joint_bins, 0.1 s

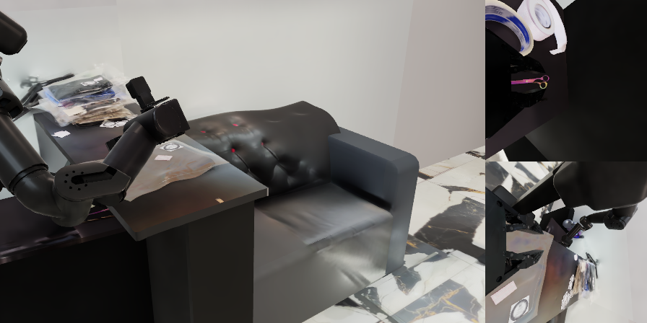R joints -37 -47 32 -115 -29 24 88, 322 -56 449, -40 77 -49, 89 47 0, 42. L joints 23 20 3 -75 21 -12 -8, 355 389 42, 87 0 -50, 0 -100 0, 42. Camera 52 -1306 944, 43 80 -41, 88 -48 0

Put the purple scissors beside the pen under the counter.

128 128 128 128 128 128 128 106 134 134 120 126 131 116 136 105
